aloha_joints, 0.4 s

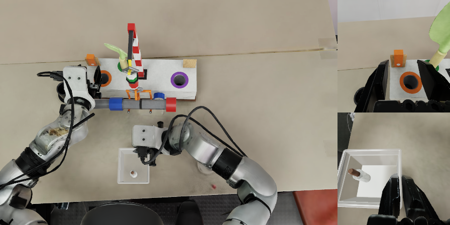R joints -53 -40 53 -5 33 33 45, 247 31 49, -6 75 -66, 100 1 -7, 5. L joints -51 55 -41 -6 -80 22 41, 425 148 145, 93 -4 -35, -4 -100 0, 42. Camera 79 -54 924, 29 0 -96, 1 -100 0
[-0.884, 0.966, -0.710, -0.113, -1.392, 0.388, 0.721, 0.49, -0.917, -0.695, 0.926, -0.087, 0.584, 0.577, 0.778, 0.06]

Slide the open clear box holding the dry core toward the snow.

[-0.884, 0.966, -0.710, -0.113, -1.392, 0.388, 0.721, 0.49, -0.914, -0.683, 0.936, -0.092, 0.576, 0.570, 0.774, 0.00]
